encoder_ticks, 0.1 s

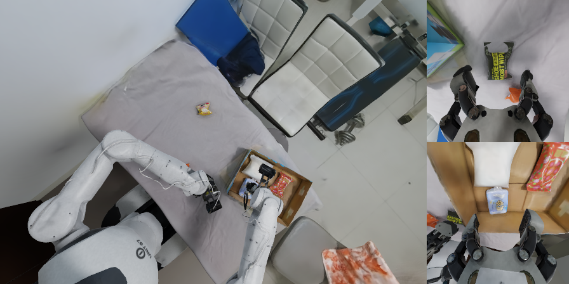R joints 5 -73 -12 -51 6 10 73, 566 -145 143, 10 4 -99, 41 -91 0, 91. L joints 12 -67 4 -90 29 -32 -55, 363 -9 81, -5 -31 -95, -98 20 -1, 95. Camera 498 86 1146, 5 7 -100, 78 -62 -1
2108,1217,1907,1469,2118,2166,2874,91,2185,1281,2095,1029,2380,1685,1421,95

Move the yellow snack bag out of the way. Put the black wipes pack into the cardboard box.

2123,1210,1911,1482,2122,2158,2891,92,2167,1292,2086,1006,2357,1686,1402,95
